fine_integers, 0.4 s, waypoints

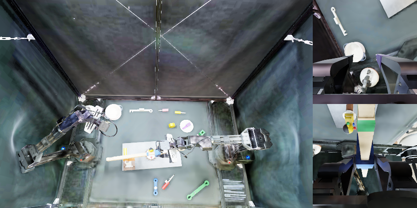R -35 -15 243, -13 73 -67, -99 -16 1, 28. L 140 317 267, 24 -25 -94, -85 41 -33, 43. Camera -232 12 1256, 45 -1 -90, 1 -100 2
-3460,-1458,24322,-18783,16104,8515,2779,13997,31735,26736,-15815,25709,-5340,4338

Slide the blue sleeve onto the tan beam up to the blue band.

-3663,-318,24514,-18772,16070,8492,2362,13999,31732,26730,-15815,25710,-5335,4444
